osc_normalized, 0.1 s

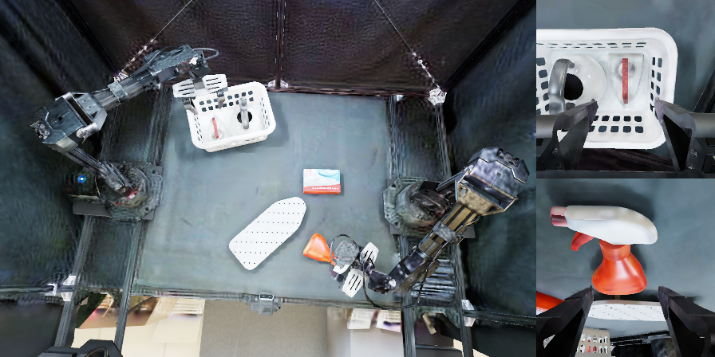R -192 -200 78, 28 49 -83, -85 53 2, 59. L 231 212 181, -5 -4 -100, -29 96 -3, 61. Camera -266 -4 1051, 31 2 -95, 6 -100 0

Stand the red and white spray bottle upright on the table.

[-0.008, -0.007, -0.017, 0.003, 0.010, 0.003, -0.94, 0.000, 0.000, 0.000, 0.000, 0.000, 0.000, -1.00]
